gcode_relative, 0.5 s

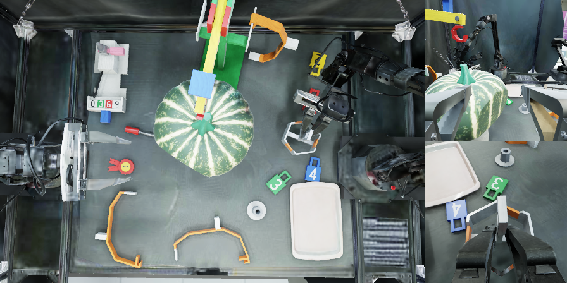R 86 -254 91, -79 33 -52, 38 93 2, 8. L 10 172 295, 2 -100 1, -100 -2 2, 63. Camera 0 -2 853, 9 0 -100, 1 -100 0

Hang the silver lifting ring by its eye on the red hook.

T1 G91 G1 X-13.5 Y10.0 Z29.5 A-4.5 B-6.6 C-2.5 S0.0
